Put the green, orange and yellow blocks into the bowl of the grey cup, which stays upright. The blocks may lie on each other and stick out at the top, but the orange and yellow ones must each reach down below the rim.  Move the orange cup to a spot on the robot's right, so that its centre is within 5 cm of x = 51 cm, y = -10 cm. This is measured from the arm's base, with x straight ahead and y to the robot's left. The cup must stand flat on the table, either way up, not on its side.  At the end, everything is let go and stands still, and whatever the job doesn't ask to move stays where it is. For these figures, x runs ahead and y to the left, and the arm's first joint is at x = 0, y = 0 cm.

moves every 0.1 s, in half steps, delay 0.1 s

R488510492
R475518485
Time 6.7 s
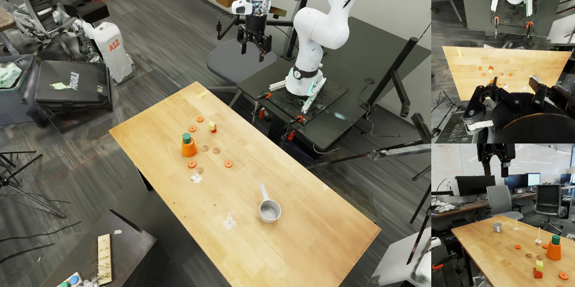C554 R538656465502599485568488427088e638574537

R453534475
R435546464502500499500
R430548460
R423550454505498497500
R418550451
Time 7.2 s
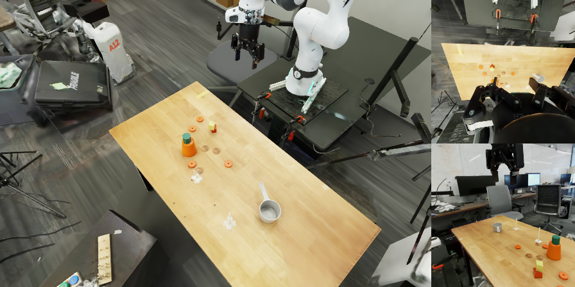C554 R530662461500599486567489426088e631571531

R421546454
R420546453502498499500
R420548451502498499500
R424546452
R422548452503498497500
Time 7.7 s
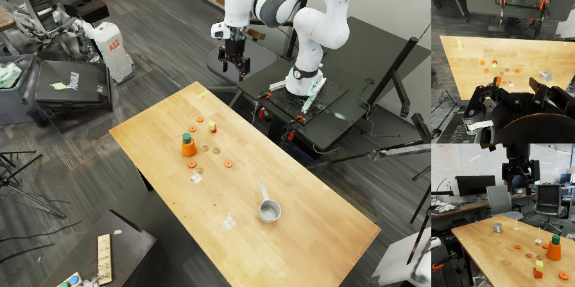C554 R518672455500599489567492426088e616568520

R420550451
R421548454503498497500
R420552451
R420554451502498499500
R424552452502498499500
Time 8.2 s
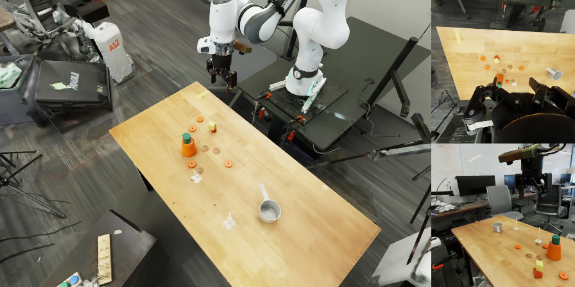C554 R506681448500600492567494426088e602569508

R422554452504498499500
R420556451
R423554454502498499500
R423558454502498499500
R422562452502498499500
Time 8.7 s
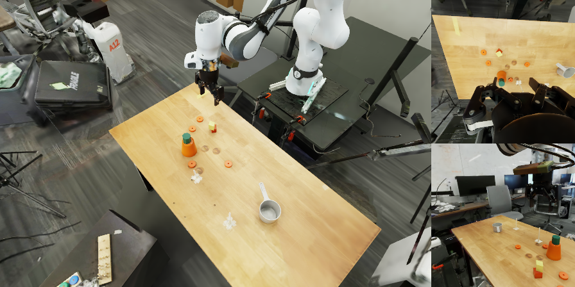C554 R494691442500600496566496425088e589574497

R425560455502498501500
R426564453502498501500
R426568453
R431564456502498499500
R433568457
